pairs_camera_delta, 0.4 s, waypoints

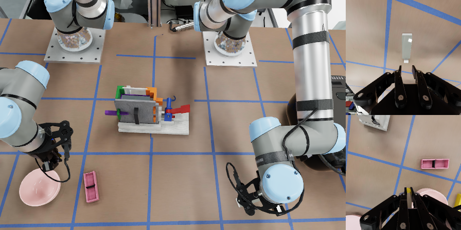R -382 143 739, -6 47 88, 28 85 -43, 14. L 313 259 740, 27 37 89, -28 -85 44, 35. Camera 823, 7 -47 -88

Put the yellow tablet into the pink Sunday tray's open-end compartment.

R: position x=+96 y=+63 z=+2 rotation rx=-0.1 ry=+0.1 rz=-0.1 grip=-13 | L: rotation rx=+0.0 ry=+0.1 rz=+0.0 grip=+1
